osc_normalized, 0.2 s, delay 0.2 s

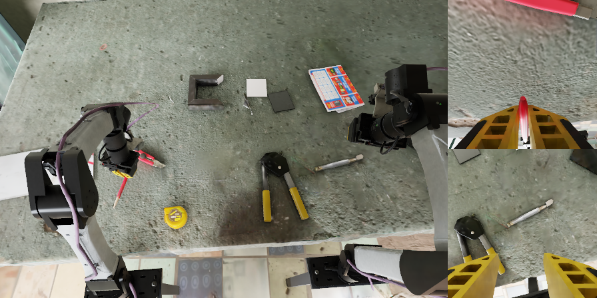R 284 -347 259, 35 -9 -93, -26 -96 -1, 44. L 315 316 69, -25 7 -96, -28 -96 0, 8. Camera -40 18 847, 48 -1 -88, -7 -100 -2

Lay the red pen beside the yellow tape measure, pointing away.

[0.060, -0.025, -0.238, 0.064, 0.075, -0.419, 0.07, -0.105, -0.156, -0.003, 0.001, 0.010, -0.456, 1.00]
